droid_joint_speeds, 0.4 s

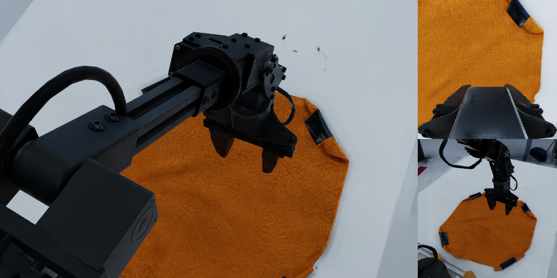R joints -8 3 32 -3 54 -4, 259 -46 82, -1 -7 -100, -4 -100 7, 44. Camera -13 -113 622, 44 18 -88, 38 -92 0

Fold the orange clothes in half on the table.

[-0.76, 0.40, -0.14, 0.14, -0.23, -1.01, 0.22]
